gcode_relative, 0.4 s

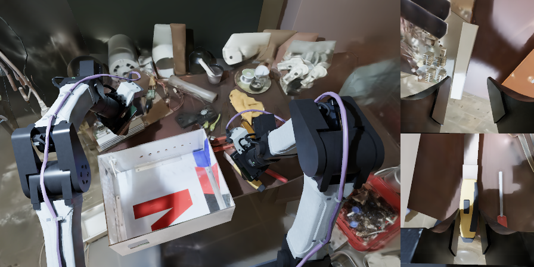R 307 -245 24, 34 22 -91, 47 -88 -3, 30. L 542 127 104, 27 -34 -90, -85 -53 -6, 61. Camera -10 -3 797, 54 -14 -83, -26 -97 0

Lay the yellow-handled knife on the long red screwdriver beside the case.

T1 G91 G1 X-0.4 Y0.1 Z0.1 A0.2 B0.2 C0.0 S0.0
T2 G91 G1 X-0.2 Y-0.1 Z-0.9 A-0.3 B0.1 C0.1 S60.3
